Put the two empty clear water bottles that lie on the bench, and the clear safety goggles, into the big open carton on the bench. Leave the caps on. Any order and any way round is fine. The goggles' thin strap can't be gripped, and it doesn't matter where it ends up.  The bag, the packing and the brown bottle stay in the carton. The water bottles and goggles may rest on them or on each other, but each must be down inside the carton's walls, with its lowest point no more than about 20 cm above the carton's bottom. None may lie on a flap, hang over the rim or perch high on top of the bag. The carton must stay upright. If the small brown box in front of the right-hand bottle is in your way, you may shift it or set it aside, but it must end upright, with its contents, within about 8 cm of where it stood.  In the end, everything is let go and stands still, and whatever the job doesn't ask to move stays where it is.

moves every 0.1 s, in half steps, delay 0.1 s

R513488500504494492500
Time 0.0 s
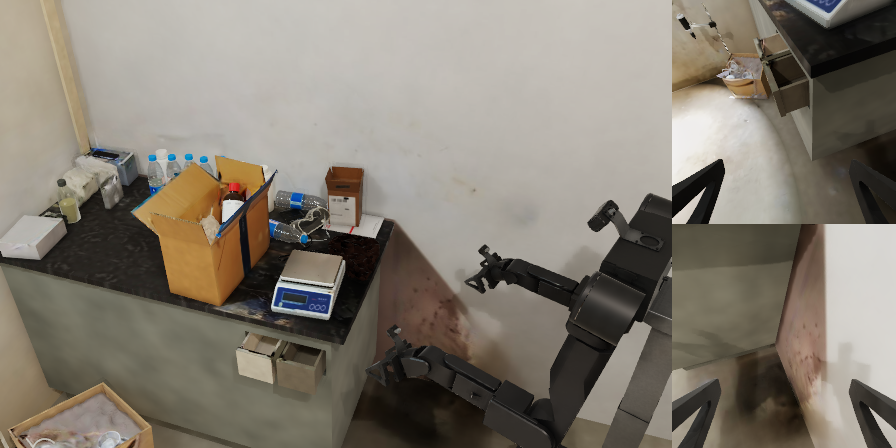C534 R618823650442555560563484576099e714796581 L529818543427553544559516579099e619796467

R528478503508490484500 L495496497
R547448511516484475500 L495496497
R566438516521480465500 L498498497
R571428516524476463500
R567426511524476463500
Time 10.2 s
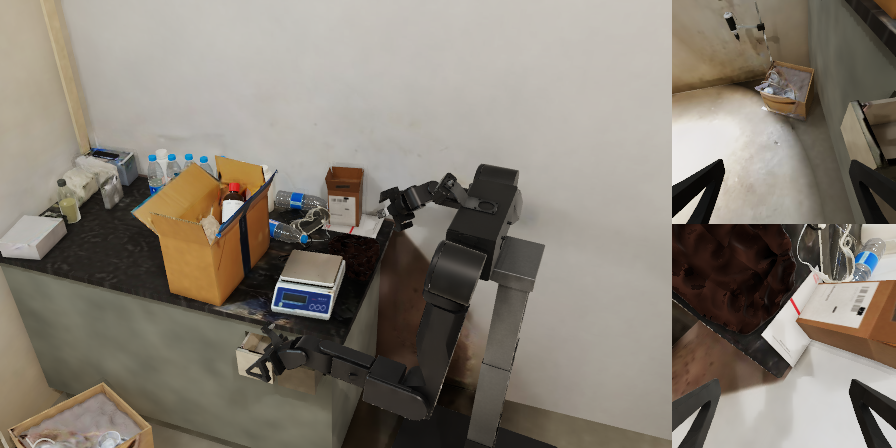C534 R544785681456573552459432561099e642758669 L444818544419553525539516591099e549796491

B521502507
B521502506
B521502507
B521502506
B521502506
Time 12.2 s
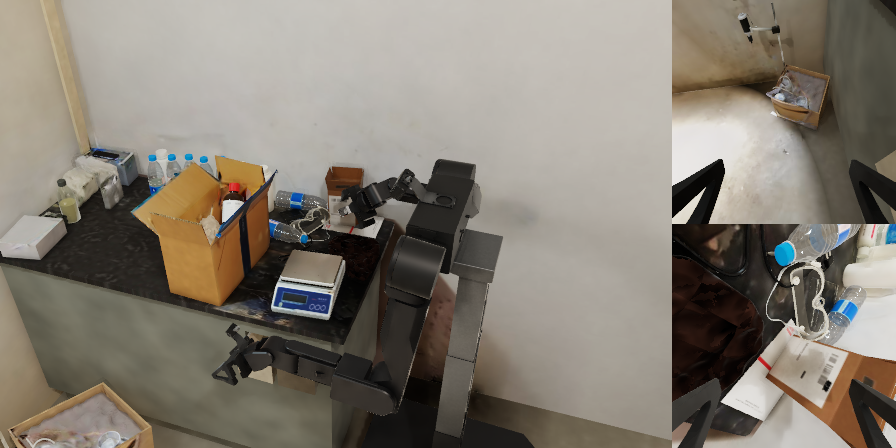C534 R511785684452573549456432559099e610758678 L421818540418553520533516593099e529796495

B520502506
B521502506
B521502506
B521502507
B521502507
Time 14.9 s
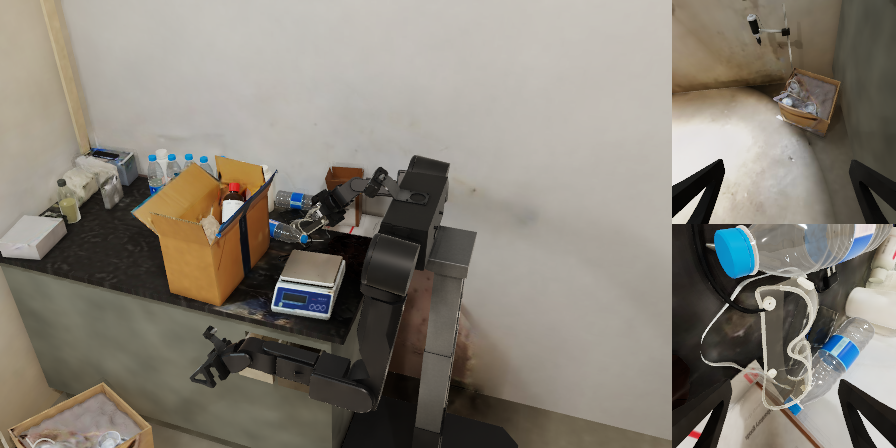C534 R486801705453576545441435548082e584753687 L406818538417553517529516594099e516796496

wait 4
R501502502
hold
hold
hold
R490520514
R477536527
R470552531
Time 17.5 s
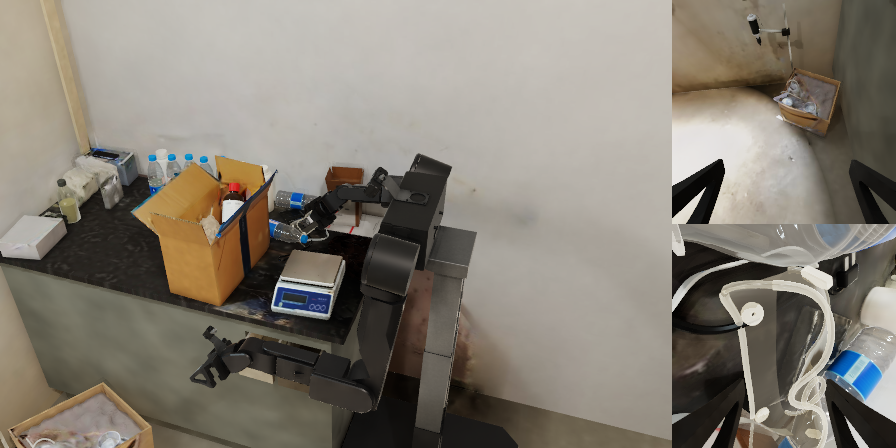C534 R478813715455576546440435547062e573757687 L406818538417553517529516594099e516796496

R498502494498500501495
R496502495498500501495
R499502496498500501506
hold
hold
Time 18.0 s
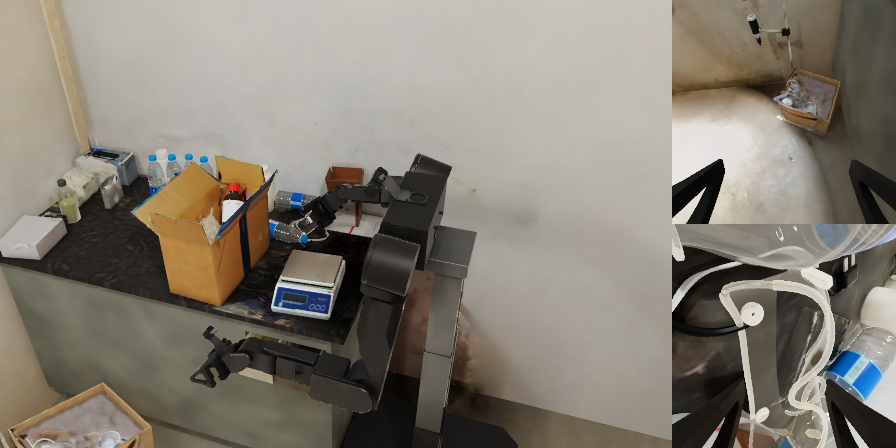C534 R477813715455576546441435548061e573757687 L406818538417553517529516594099e516796496

hold
R493478504
R487452511
R480424517
R476402523503502503500
R468378513497502505500
R469362508493504504500
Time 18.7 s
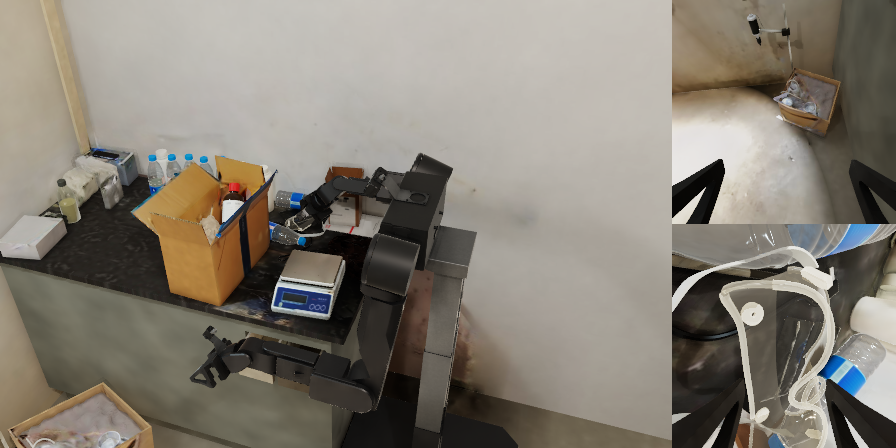C534 R474805712457581540438441552062e569756688 L406818538417553517529516594099e516796496

R465344510494502506500
R463340510495498510500
R468340517496496514500
R475346525497496516500
R483346537501498515500
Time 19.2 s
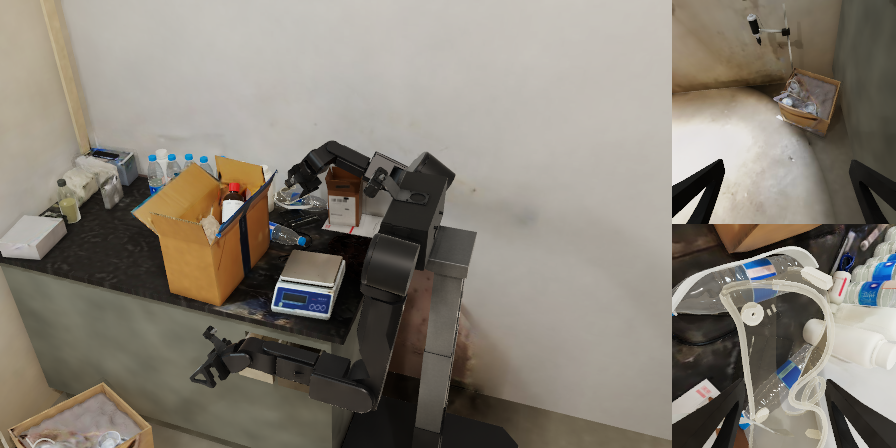C534 R463772707450582527439444556062e559748692 L406818538417553517529516594099e516796496

R487350542501498515500
R480354534500496513500
R475364525499496511500
R457378504502496506500
R442392484503494501500e442400511
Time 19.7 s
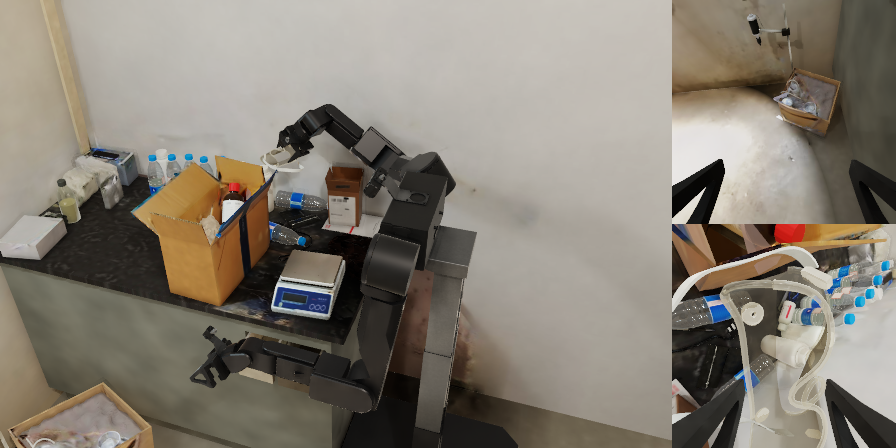C534 R456740708439577520441440553062e551735696 L406818538417553517529516594099e516796496

R418420450503488495500e423400498
R413444436506490487500
R405472424507492483500
R402486415506490481500
R406498415506492479500e401422451
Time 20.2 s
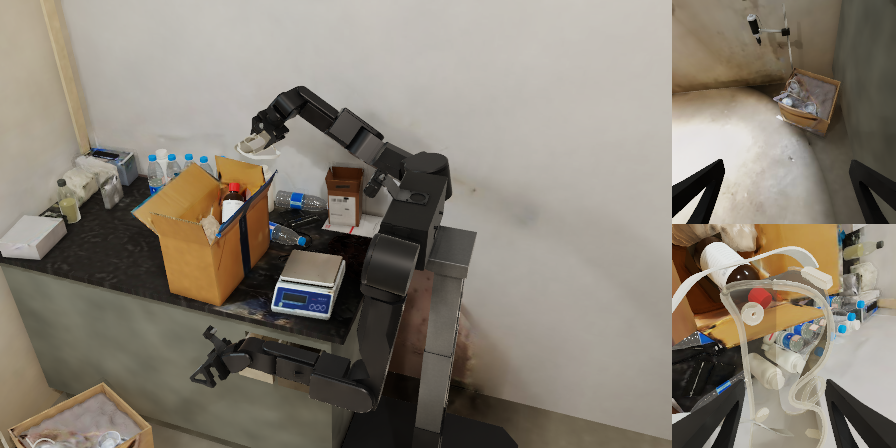C534 R434721692443580517432442544062e527714692 L406818538417553517529516594099e516796496

R409504419507494477500e404416441
R421522429512496473500
R422540418508496472500
R444578426507498470500
R464598442507502470500e437482431
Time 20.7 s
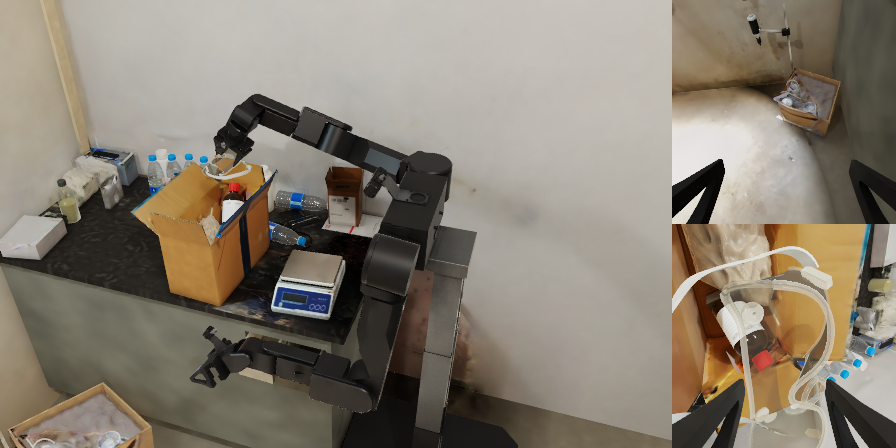C534 R412726667458589516417455534062e502701675 L406818538417553517529516594099e516796496

R490608470504504473500e462496456
R506610492508506472500
R506576494503506482500
R504562494502504487500
R505538503502502493500e496500493
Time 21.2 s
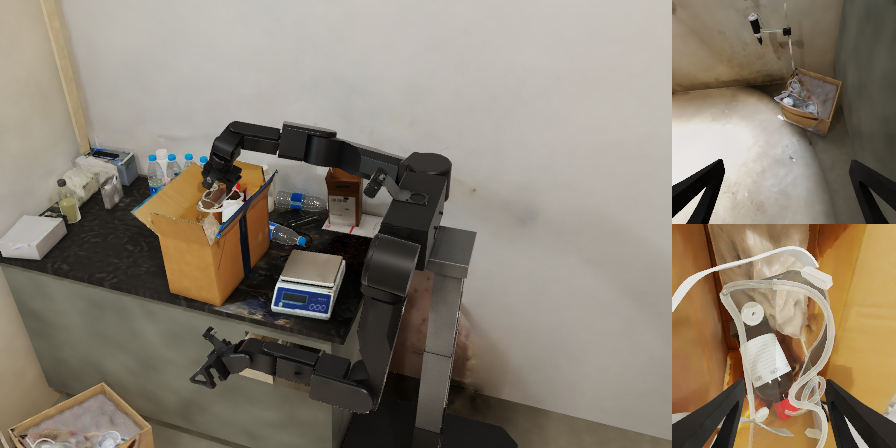C534 R408747655475595518410470532061e492701664 L406818537417553516528516595099e517796496

R504516513e500490500
R507504521506504498500
R503490522
R502490520
R504492520
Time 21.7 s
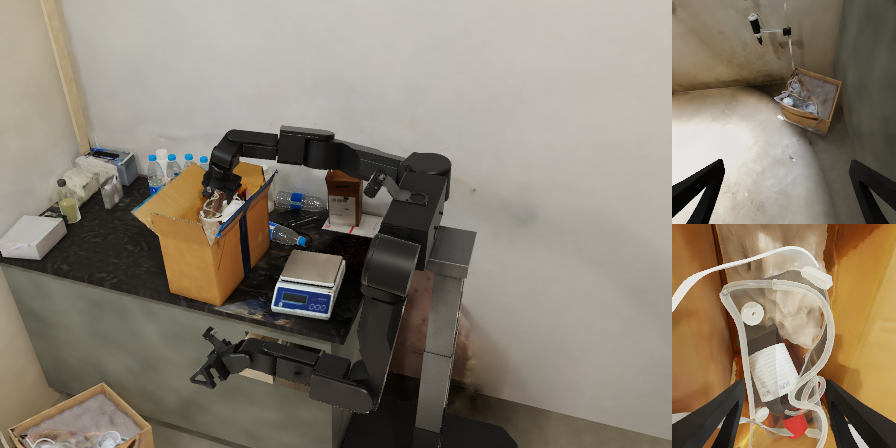C534 R409752654478596518409473532061e490702662 L406818537417553516528516595099e517796496

R502494514
R502498514
R504498511
R504498511
R501500504
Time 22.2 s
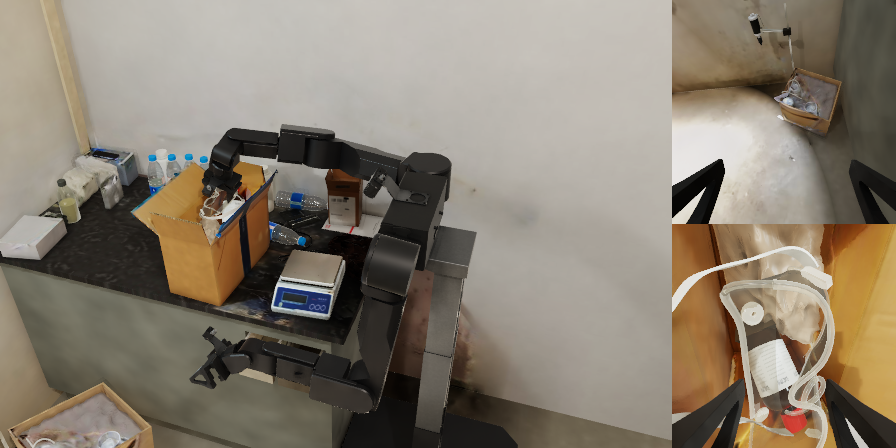C534 R409751655478596519410473533061e491701662 L406818537417553516528516595099e517796496

hold
hold
hold
R495522485499498496500
R491544472498498494500
R487570460501498491500
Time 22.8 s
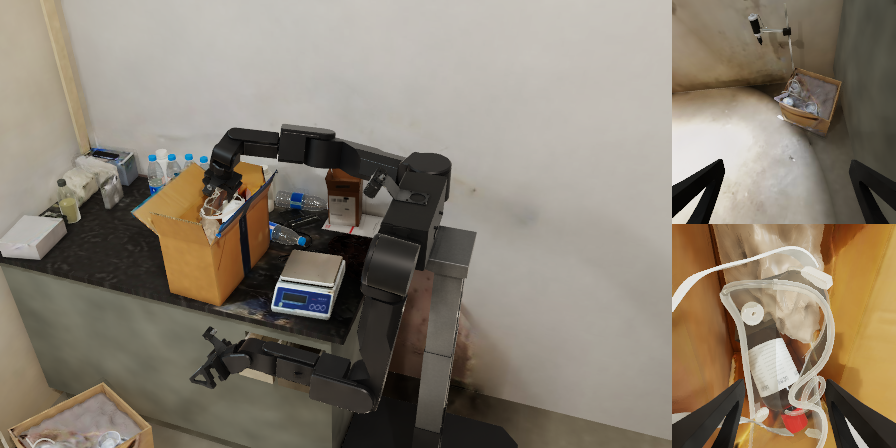C534 R409752656478596519410473533061e490702662 L406818537417553516528516595099e517796496

R484586444500496487500
R489586449499496485500
R492568465499500490500
R496548480500502494500
R498542486500500494500
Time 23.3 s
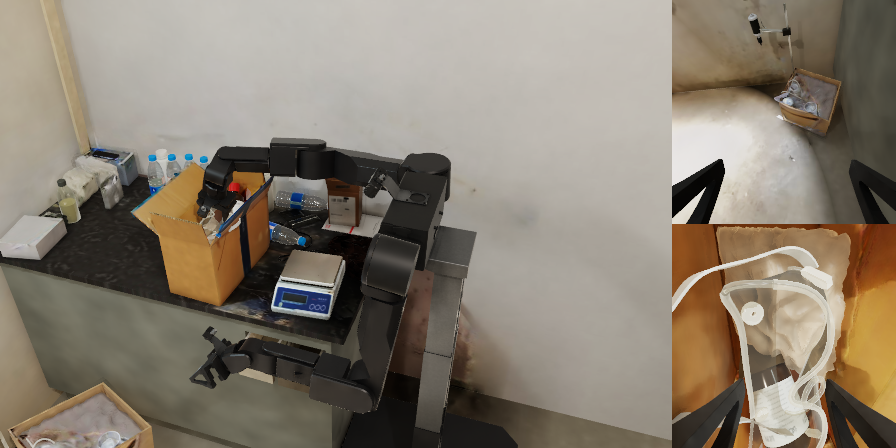C534 R405764647482597518407477531061e484705652 L406818537417553516529516595099e517796496

R498544480499500492500
R498544475501500491500
R500532481502500493500
R505522490
R506516498
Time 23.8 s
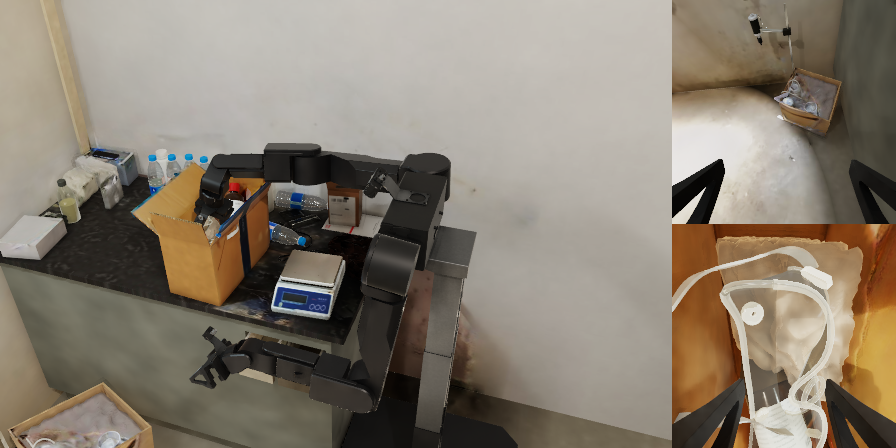C534 R404770644485597518407480530061e481706645 L406818537417553516528516595099e517796496

R505516496
R505516496
R505516496
R503514497
R501506496
R500502494
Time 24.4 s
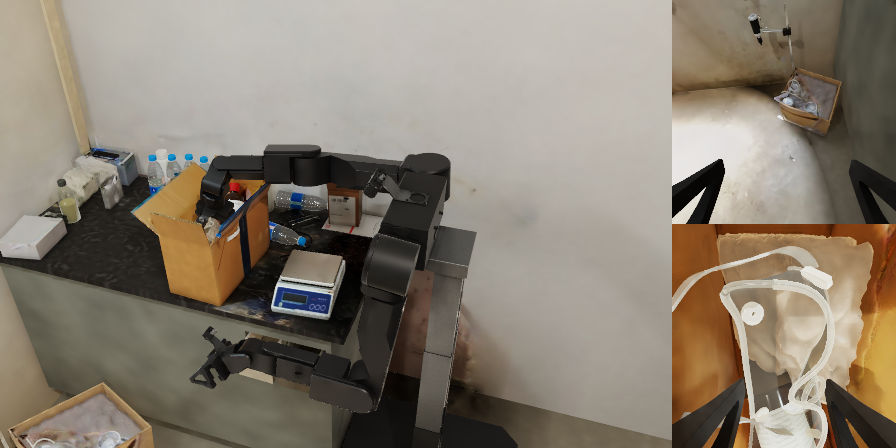C534 R405771644487597518407481531061e481707645 L406818537417553516528516595099e517796496

R499500492
R499502492
R499500496
R499500496
hold
hold
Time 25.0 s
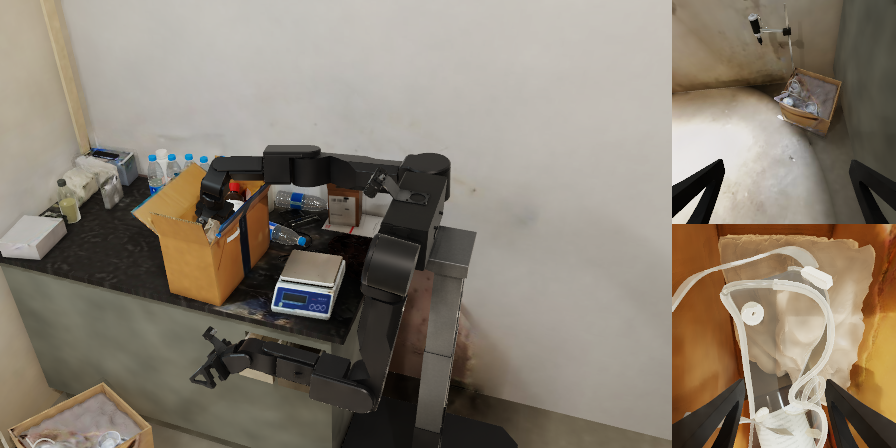C534 R404772644487597518407482531061e480707644 L406818537417553516528516595099e517796496

hold
hold
R501500502500500500514
R501500502500500500510
R501500502500500500505
hold
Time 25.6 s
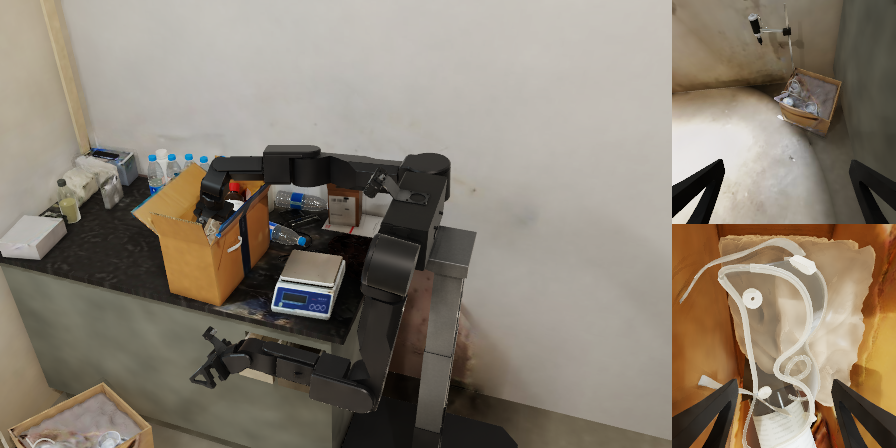C534 R404772644487597518407482531072e480707644 L406818537417553516528516595099e517796496

hold
hold
R502478499
R506456494
R503438491492498509500
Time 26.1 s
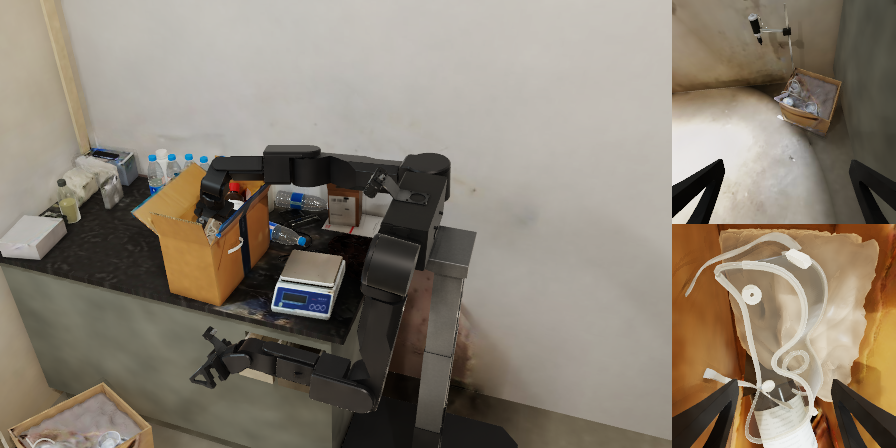C534 R405770643488597520406483531071e481707646 L406818537417553516528516595099e517796496

R504434513490500514500
R511416545484502522500
R508398556478502530500
R509390558478502535500
R509396552479502532500
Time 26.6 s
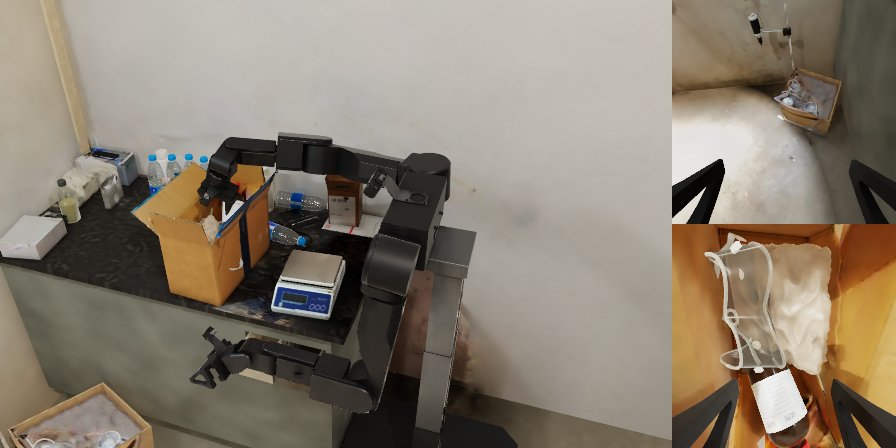C534 R407757647477597510409475533071e489706660 L406818537417553516528516595099e517796496

R508426531485498524500
R505444522490500516500
R504468511494500508500
R501480508497500505500
R503486508
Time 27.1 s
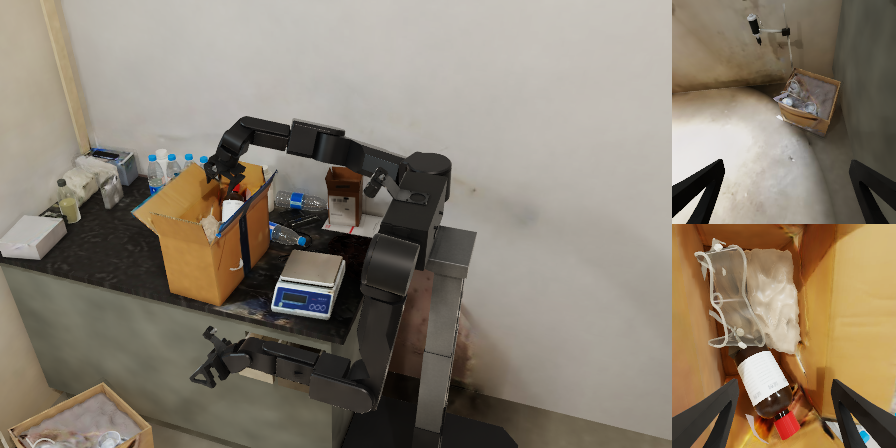C534 R408742655461592500414464537071e498703672 L406818538417553517529516594099e516796496

R503488508
R503488508
R501488510
R501490510
R499492504
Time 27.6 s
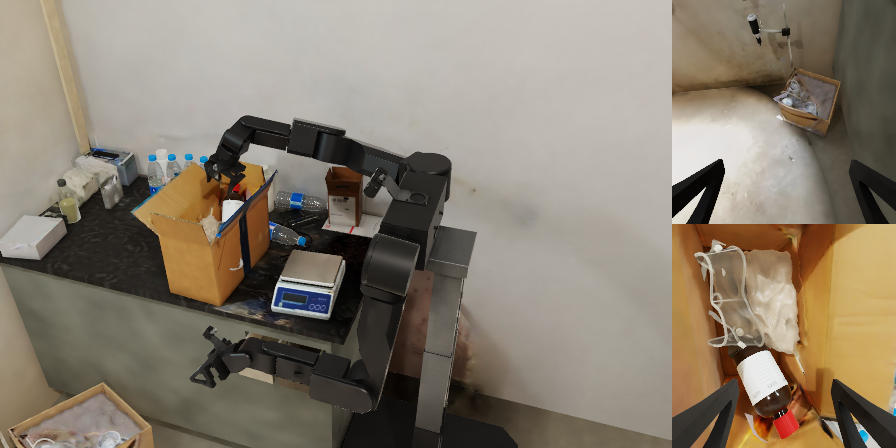C534 R409741655460592500415463537071e499703672 L406818538417553517529516594099e516796496

hold
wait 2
R515486520497508505500
R530470539494516508500
R554454566490524514500
R566446579489530516500
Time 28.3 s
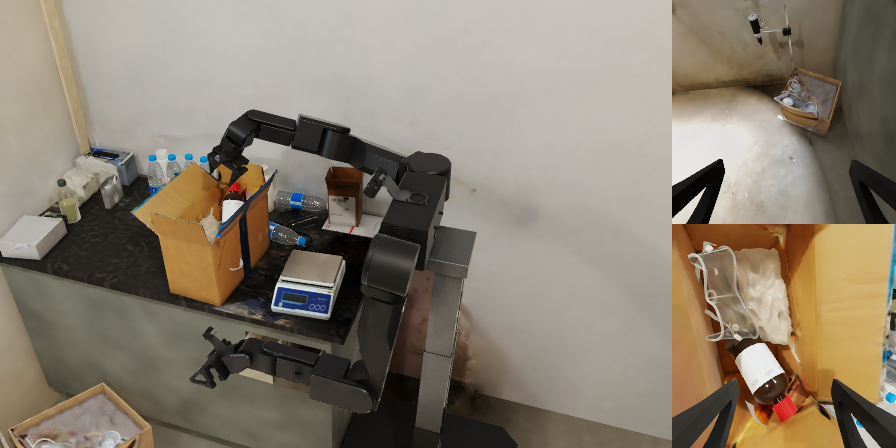C534 R411735660455590500421460546071e505703678 L406818537417553516528516595099e517796496

R581458587486530515500
R586474588483532512500
R590496588481532506500e611506556
R592508588478532505500e612500547
R596528593480534498500
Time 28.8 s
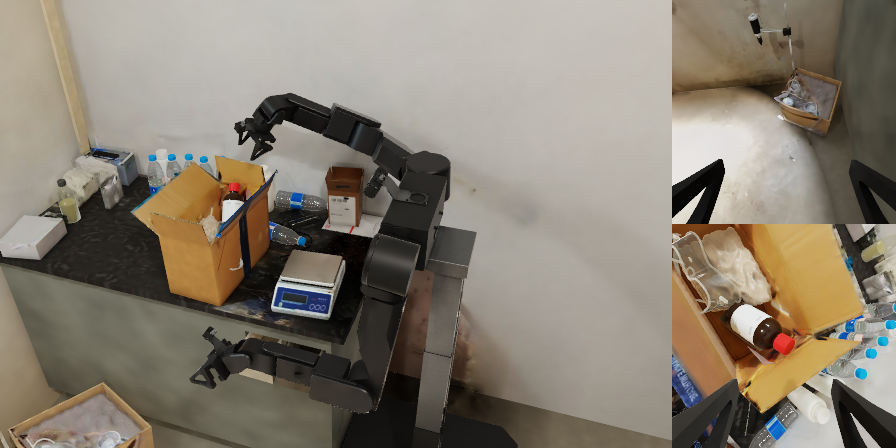C534 R431724684445584502445462575071e530705694 L406818537417553516528516595099e517796496

R594540587478532497500
R578570563475534495500
R568582547475538494500
R554602518477536493500
R543612503479538492500
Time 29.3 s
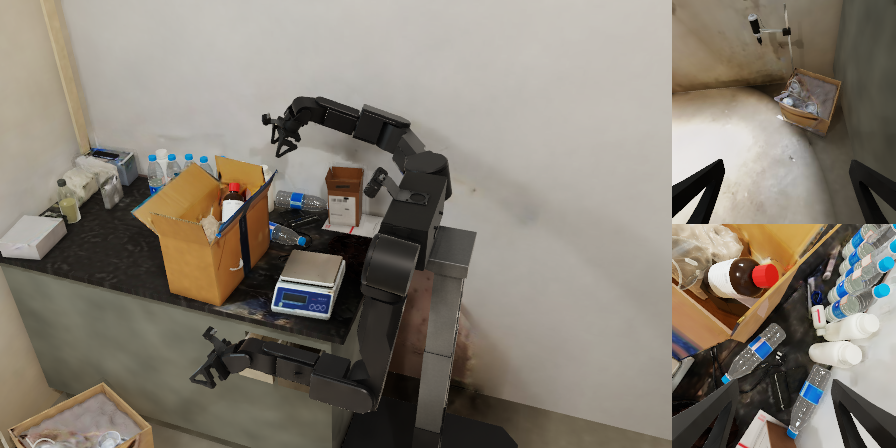C534 R450736704446584503476481595071e552709700 L406818537417553516529516595099e517796496

R534628482480536490504
R524634471480534490500
R520642458477534489505
R518650454479536488500
R511652446479534488500
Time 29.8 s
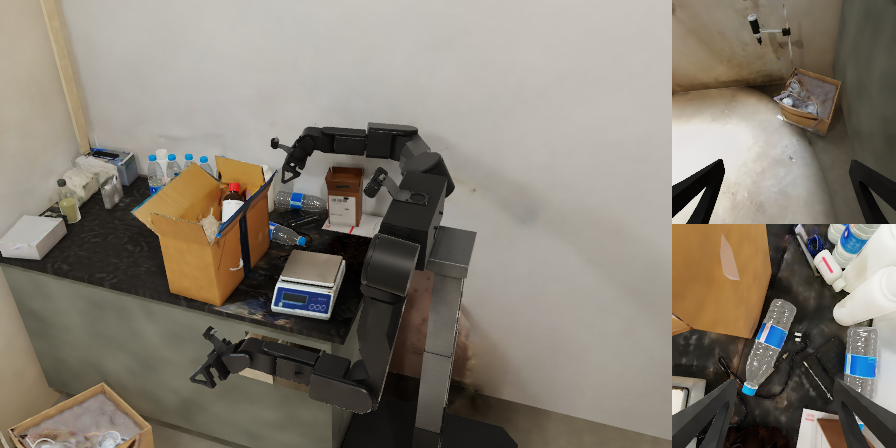C534 R457763705451587508515499599075e558718700 L406818537417553517529516595099e516796496

R504656431477530489500
R500644430478526491500
R505632439480524490500
R503594459485518492505e477566480
R500568468489512493505e484554482
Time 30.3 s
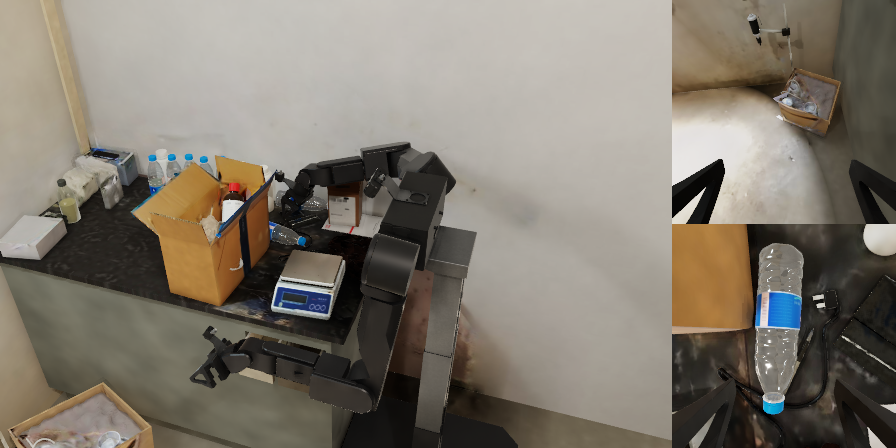C534 R460793696459591508543512589077e554731698 L406818538417553517529516594099e516796496

R496536487495508497500
R497520491
R499516492
R499518490
R499518490
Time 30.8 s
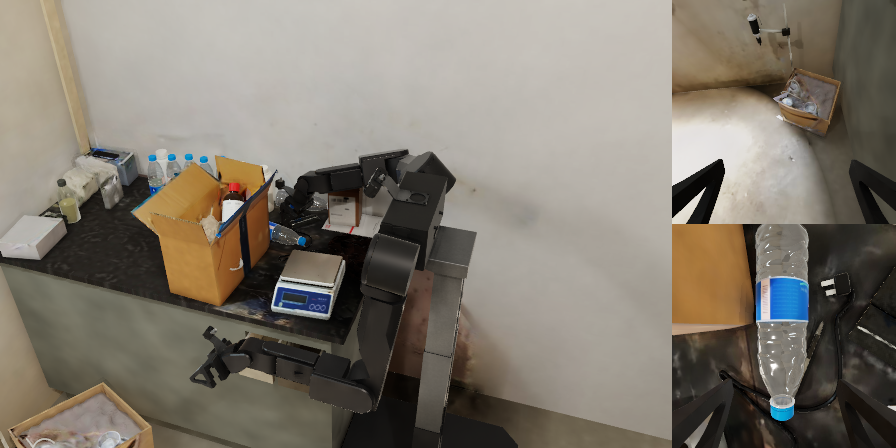C534 R460798694460591507547514587080e553736696 L406818538417553517529516594099e516796496

R499518492
R499514492
R500508494
R499504498
hold
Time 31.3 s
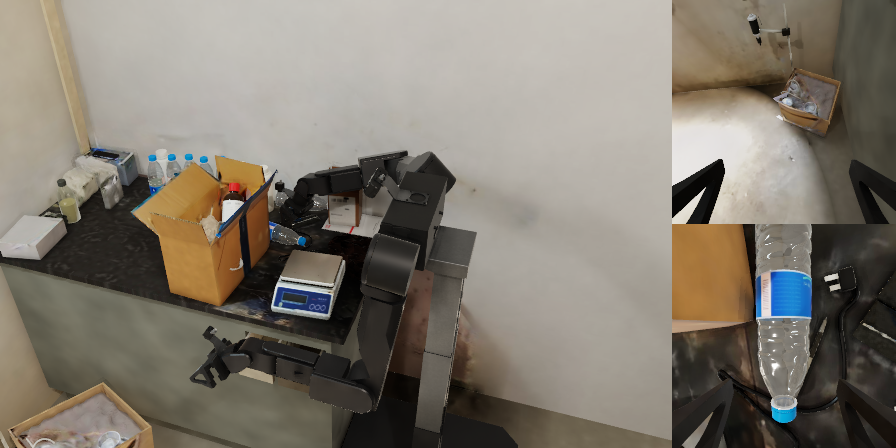C534 R460800693461592506548515587080e551737695 L406818538417553517529516594099e516796496

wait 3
R486520503
R472540505
R468560506
R473566507
R485554511
R493542511
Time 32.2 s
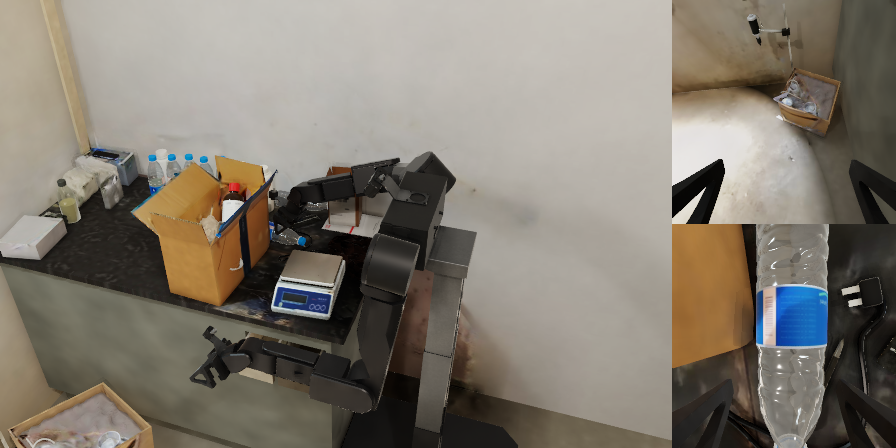C534 R453808693459591505547516587080e546742693 L406818538417553517529516594099e516796496

R496530508
R496528506
R498520501501498497495
R502512499501500497495
R503504501499500498491
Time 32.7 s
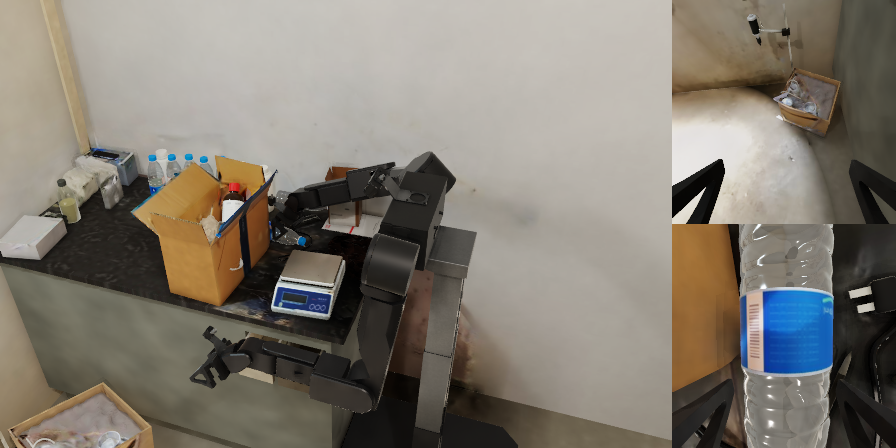C534 R451815694460592506548515587077e542745690 L406818538417553517529516594099e516796496

R502504499500498500491
R502502499500500500491
R502502499499500498491
R501502497499498498491
R500500500500500500491
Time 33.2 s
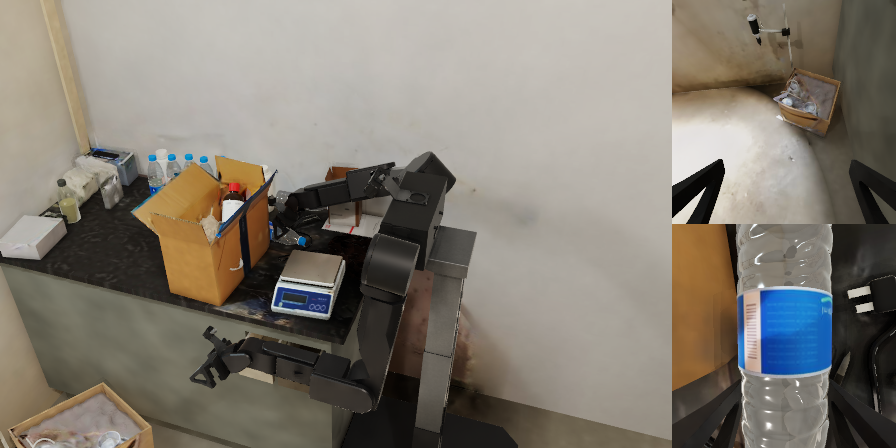C534 R451816695461592506548515587061e542745690 L406818538417553517529516594099e516796496

R500500500500500500491
R500500500500500500491
R500500500500500500495
R500472500500500500495
R500446500500500500495
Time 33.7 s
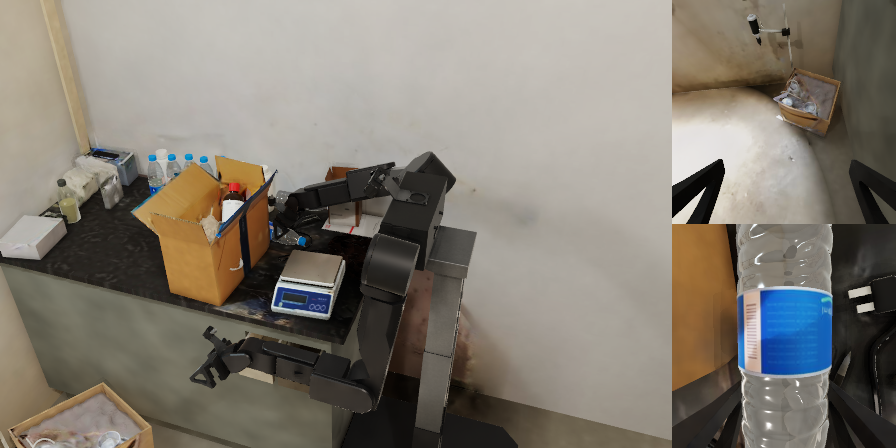C534 R451816695461592506548514587059e542744691 L406818538417553517529516594099e516796496

R501422504503496501506
R499398522508494506500
R505376547516488505500
R512368555523480505500
R512356561525478506500
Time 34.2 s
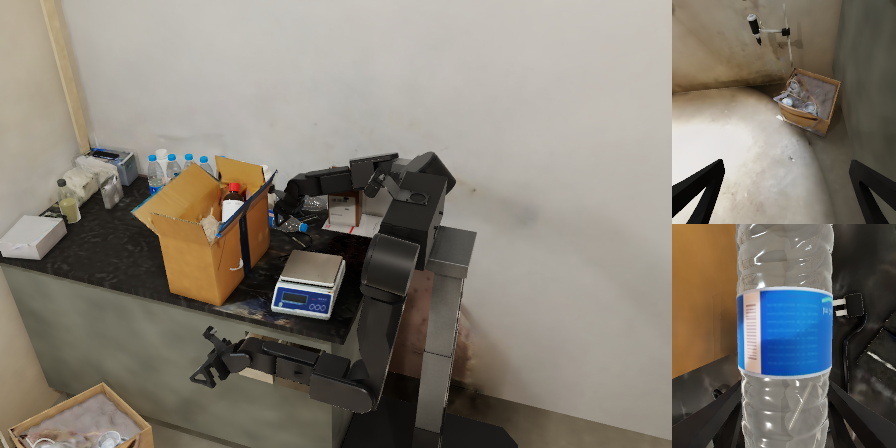C534 R453799696463593508542509590059e545736694 L406818538417553517529516594099e516796496

R513352563527476506500e546438525
R502350556530476509500e535446518
R489346550530478513500
R477338544532476515500
R472340543530476515500
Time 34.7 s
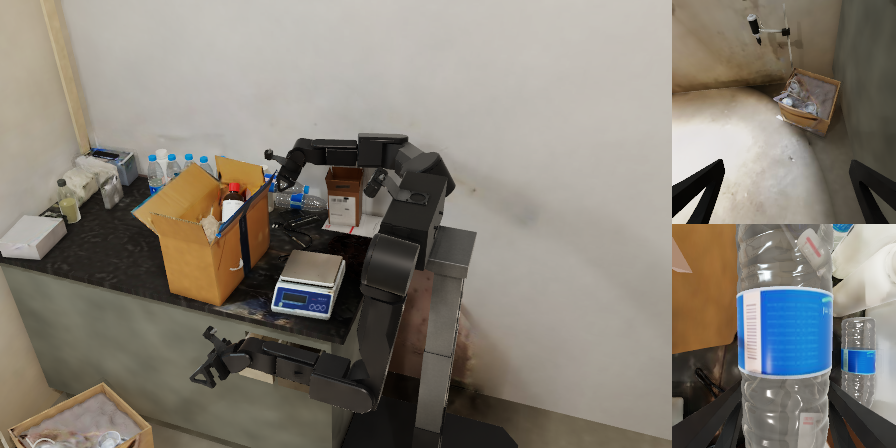C534 R452767708457588520519487597059e551722699 L406818538417553517529516594099e516796496

R465348535530476515500
R462354538532478515500
R449370511527472512500
R435386482524466509500
R418418445519458506500
